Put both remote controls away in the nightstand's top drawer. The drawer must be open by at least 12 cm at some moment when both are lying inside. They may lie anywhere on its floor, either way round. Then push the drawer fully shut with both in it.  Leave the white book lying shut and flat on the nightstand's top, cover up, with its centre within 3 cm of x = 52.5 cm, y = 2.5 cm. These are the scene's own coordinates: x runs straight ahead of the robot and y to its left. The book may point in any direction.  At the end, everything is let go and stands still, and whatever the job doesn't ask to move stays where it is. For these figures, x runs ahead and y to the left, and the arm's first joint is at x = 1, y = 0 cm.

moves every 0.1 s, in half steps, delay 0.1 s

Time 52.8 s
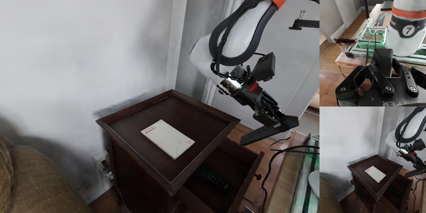C531 R596566340577549459448512415046e597431336

R504610500505496514490
R504606498505496514490
R500610498507496515490
R494614503508496519490
R492608503510494519490
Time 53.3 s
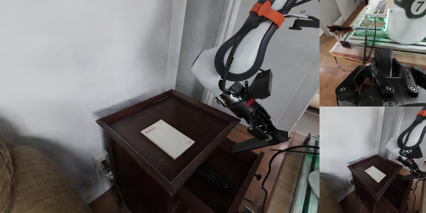C531 R596580341574555462448512416046e596436344

R483608510512494525490
R475608514515494531490
R471598515515494531490
R469596517517496533490
R465598517517496537490
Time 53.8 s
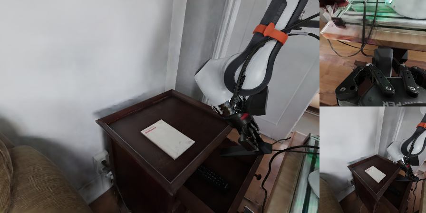C531 R593597346566569469448512416046e596441351

R469586511515498533490
R467582507515502537490e501528530
R463580508516506543490e505526530
R459576510518510546490
R460572506517512549490
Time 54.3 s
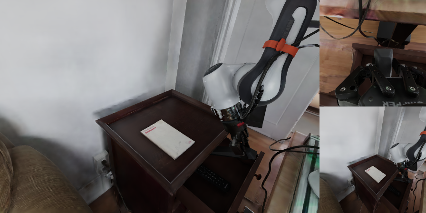C531 R588611353547586479442512419046e596446357

R465574495517512551490
R470576485517510551490
R474572474514508547490
R481560464505506536490
R478556462501504532490
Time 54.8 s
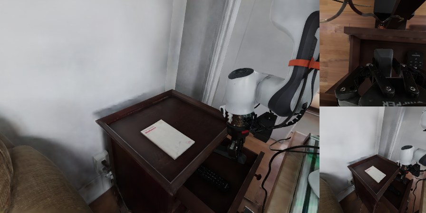C531 R586621357524597492435509424046e596451361

R477552466501502528490
R477540466496502524490e541556548
R477546464492504523490
R479548466492502519490
R479550466494500517490
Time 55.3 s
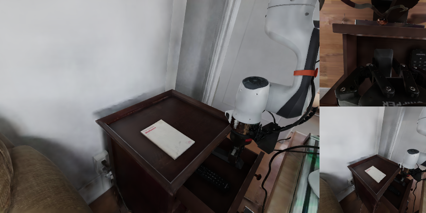C531 R585628357513599497433507426046e597459367

R479540464491500515490
R476536462491500513490
R476532462491498513490
R476530462493498513490
R476530462491498511490
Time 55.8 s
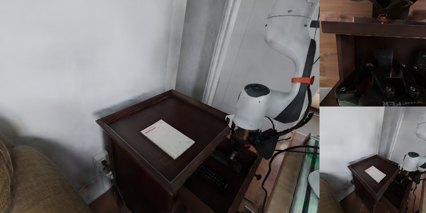C531 R586634358511599499433506426046e603465372

R478528462491498511490
R478528462491498511490e532542523
R476524462491498513490
R476518460491498511490
R478512462491498511490
